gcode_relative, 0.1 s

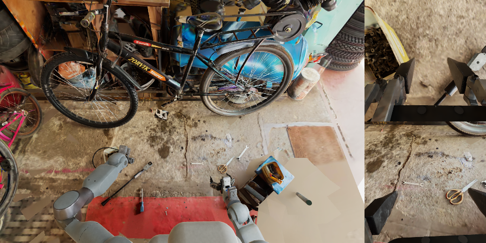R 418 -200 227, 80 15 -59, 17 -98 -2, 101. L 558 379 123, 36 2 -93, -13 -99 -7, 49. Camera 72 56 1521, 49 -3 -87, -2 -100 2

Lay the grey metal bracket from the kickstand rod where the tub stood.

T2 G91 G1 X-2.6 Y-9.6 Z-3.1 A-0.2 B0.6 C-4.1 S49.5
